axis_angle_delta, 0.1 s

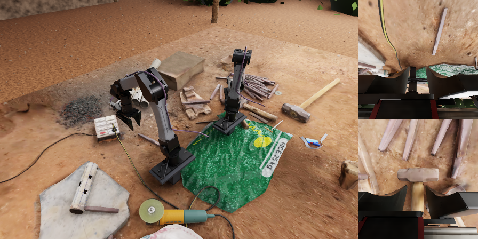R 167 -493 69, 54 -36 -76, -57 -82 -1, 54. L 299 243 190, -2 0 -100, 14 -99 0, 48. Camera -538 734 966, 56 -56 -61, -71 -71 0

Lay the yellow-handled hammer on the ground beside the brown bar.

right position: -0.3 0.3 -0.4; rotation: 0.38 0.91 0.18 0.8; gripper: 5.5
left rotation: 0.28 0.91 -0.29 0.1; gripper: 4.8
